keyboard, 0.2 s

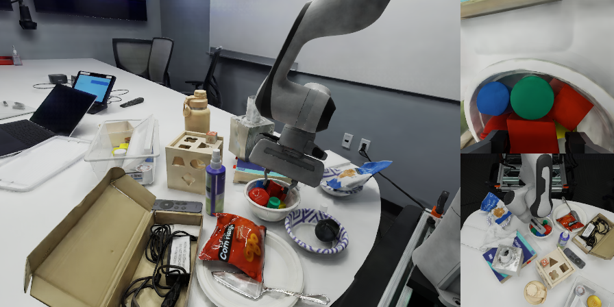R 152 384 588, -32 89 -33, 94 26 -20, 44. Camera 459, 3 44 90, 100 -6 0

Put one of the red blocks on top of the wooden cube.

-
